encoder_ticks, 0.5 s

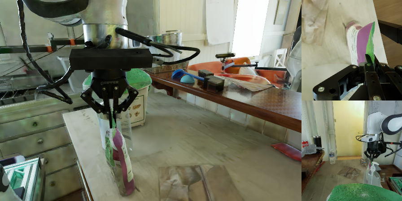R joints -8 -32 -9 -150 -6 116 -91, 340 -110 191, -4 1 -100, -98 21 4, 5. Camera 271 -499 386, 38 86 -35, 91 -42 -3
1961,1681,1942,341,1982,3365,1009,5

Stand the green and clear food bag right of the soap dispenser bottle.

1961,1684,1942,345,1982,3366,1009,4
